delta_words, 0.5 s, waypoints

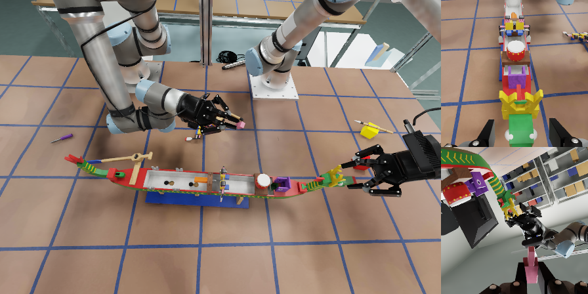R 70 433 330, 92 -4 -40, 36 -37 86, 15. L 388 470 189, -73 68 4, 5 0 100, 57. Camera 706, 6 86 50, 100 -6 0

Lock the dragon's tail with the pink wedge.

R right 43 down 44 away 45 tipnear 13 ccw 7 close 15 L right 0 tipaway 0 open 1
